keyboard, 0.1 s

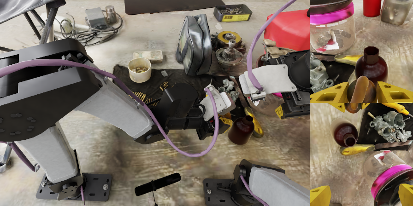R 267 295 247, 7 95 32, -11 -31 94, 68. L 197 415 261, 95 25 18, 19 0 -98, 27. Camera 533, -1 80 60, 100 1 0

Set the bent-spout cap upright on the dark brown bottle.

R> x1 L> x27
